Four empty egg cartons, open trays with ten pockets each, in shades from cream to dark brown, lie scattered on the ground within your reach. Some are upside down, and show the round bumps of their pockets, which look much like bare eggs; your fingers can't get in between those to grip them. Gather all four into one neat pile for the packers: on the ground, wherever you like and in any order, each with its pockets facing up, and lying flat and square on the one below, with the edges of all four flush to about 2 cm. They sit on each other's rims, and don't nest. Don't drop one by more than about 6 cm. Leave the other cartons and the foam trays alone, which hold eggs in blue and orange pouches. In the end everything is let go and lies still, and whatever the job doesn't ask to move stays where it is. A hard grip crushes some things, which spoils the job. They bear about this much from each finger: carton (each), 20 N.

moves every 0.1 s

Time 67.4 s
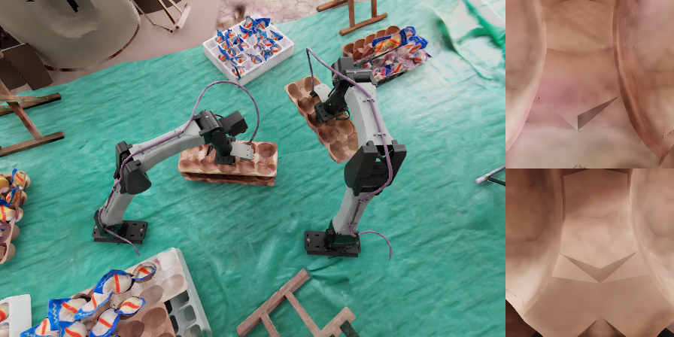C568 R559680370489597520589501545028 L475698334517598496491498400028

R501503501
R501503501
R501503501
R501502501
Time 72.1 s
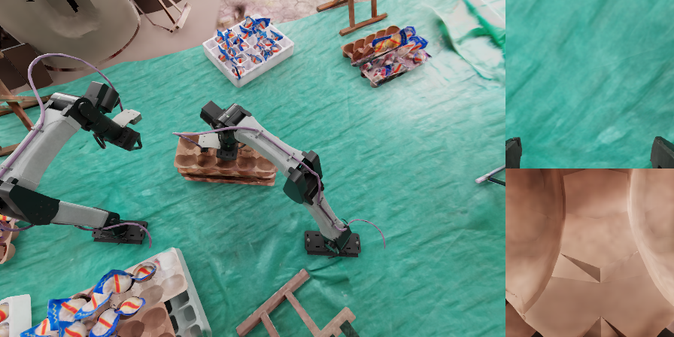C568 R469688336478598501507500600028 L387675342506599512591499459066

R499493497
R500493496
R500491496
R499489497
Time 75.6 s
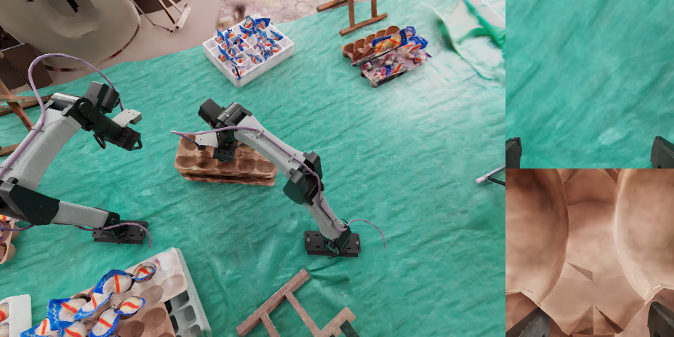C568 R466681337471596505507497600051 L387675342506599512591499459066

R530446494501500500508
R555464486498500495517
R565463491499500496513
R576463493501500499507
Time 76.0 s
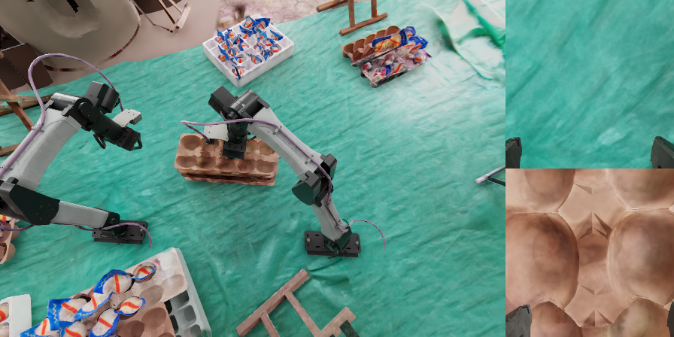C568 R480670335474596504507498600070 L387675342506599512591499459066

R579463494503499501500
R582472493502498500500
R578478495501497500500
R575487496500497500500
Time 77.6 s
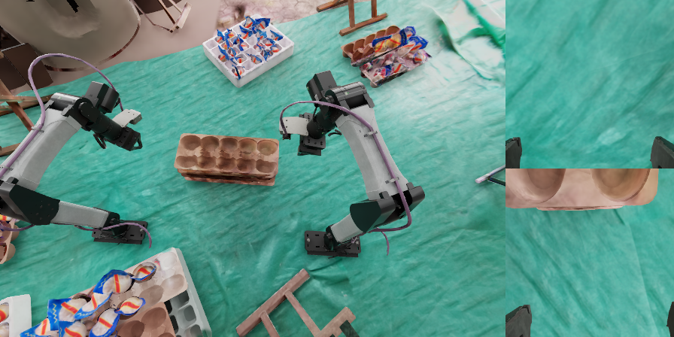C568 R533660332474596507507495600070 L387675342506599512591499459066

R502497496
R501497497
R500497499
hold
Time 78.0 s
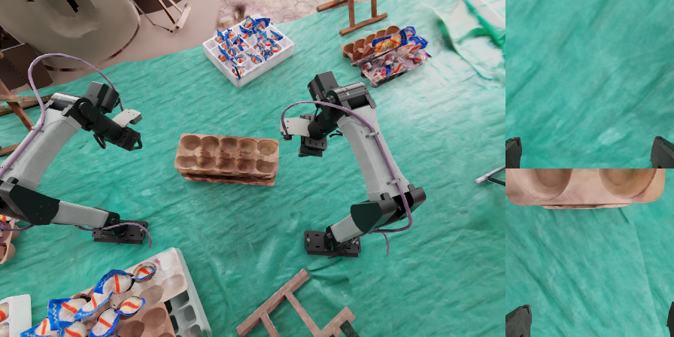C568 R533660331473596506507496600070 L387675342506599512591499459066

hold
R500499502
R500499502
hold
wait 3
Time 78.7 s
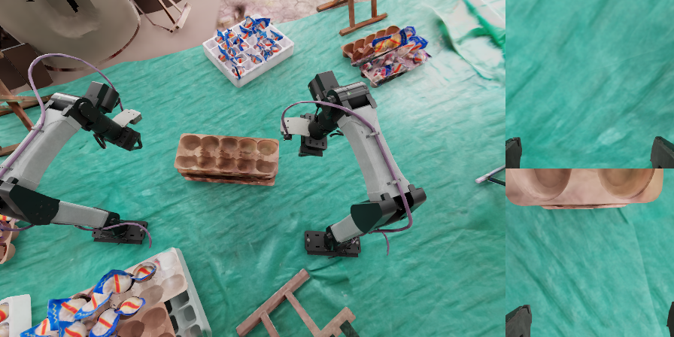C568 R533659331473596506507496600070 L387675342506599512591499459066

hold
hold
hold
hold
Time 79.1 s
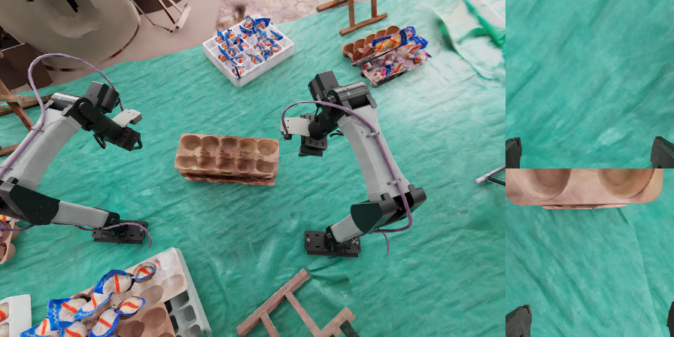C568 R533659331473596506507496600070 L387675342506599512591499459066

hold
hold
hold
hold
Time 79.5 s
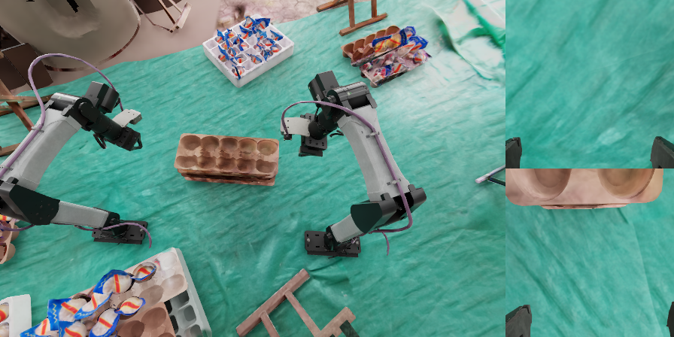C568 R533659331473596506507496600070 L387675342506599512591499459066

hold
hold
hold
hold
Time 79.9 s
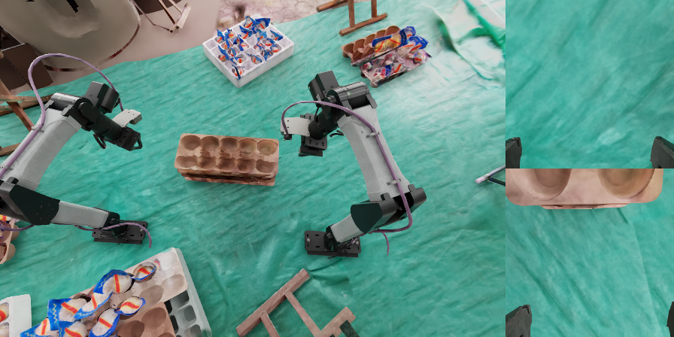C568 R533659331473596506507496600070 L387675342506599512591499459066

done
